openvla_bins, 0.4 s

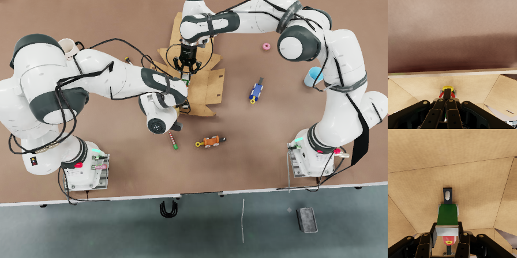R -41 -259 1216, -12 75 65, 97 23 -8, 38. L -71 -148 1198, 18 -39 90, -97 -24 8, 1. Camera 1139, -1 -31 -95

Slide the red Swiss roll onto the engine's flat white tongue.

128 128 128 128 128 128 0 131 116 131 128 128 128 0
